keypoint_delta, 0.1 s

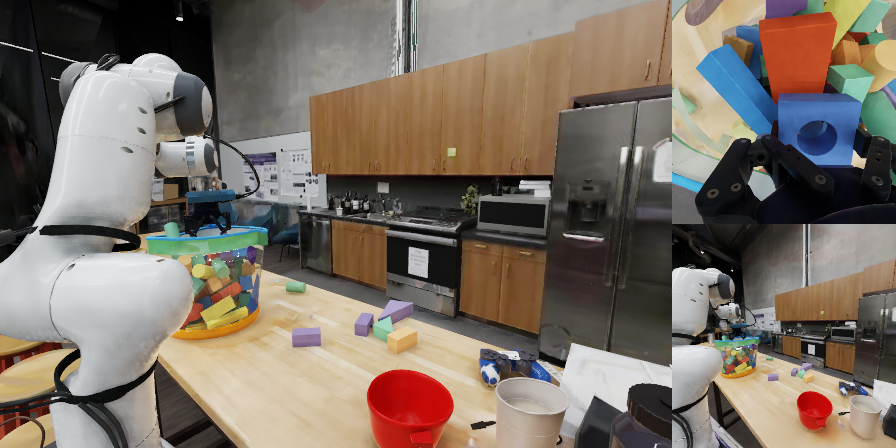R -416 224 1031, 0 100 -1, -89 0 -46, 74. Camera 459, -1 16 99, 100 3 0

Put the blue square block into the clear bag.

R502496496464501483535501520
